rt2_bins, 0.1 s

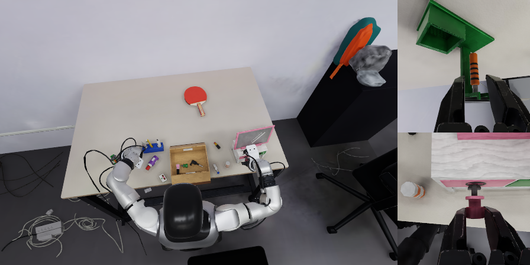R 294 -304 72, 51 9 -85, 18 -98 0, 20. L 344 346 74, 20 62 -76, -95 31 1, 23. Camera -134 -40 1051, 54 -2 -84, -5 -100 -1

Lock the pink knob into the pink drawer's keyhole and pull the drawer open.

0 129 128 128 128 128 128 255 128 128 128 128 128 128 182
